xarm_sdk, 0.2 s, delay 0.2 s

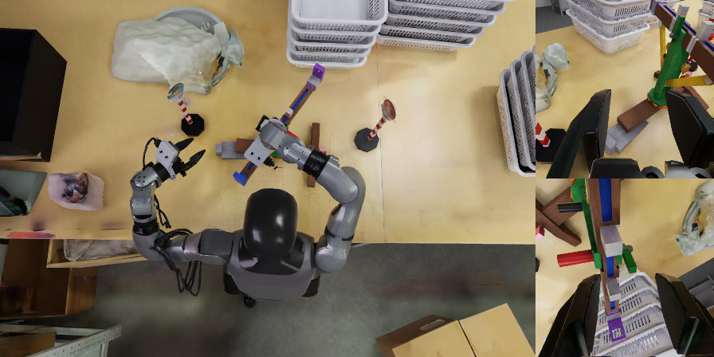R 310 34 312, 40 6 -92, 47 84 27, 42. L 254 230 270, 72 -65 -26, -65 -76 9, 41. Camera -48 9 1340, 21 2 -98, 10 -100 0
right.set_servo_cartesian([309.9, 33.5, 311.9, 163.8, 17.6, 145.5])
right.set_gripper_position(433)
left.set_servo_cartesian([253.9, 230.0, 270.5, 160.3, -74.1, -21.5])
left.set_gripper_position(430)

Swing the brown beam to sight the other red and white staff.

right.set_servo_cartesian([311.4, 33.0, 315.2, 163.1, 17.9, 145.0])
right.set_gripper_position(443)
left.set_servo_cartesian([235.6, 245.0, 274.7, 177.5, -75.6, -35.9])
left.set_gripper_position(433)
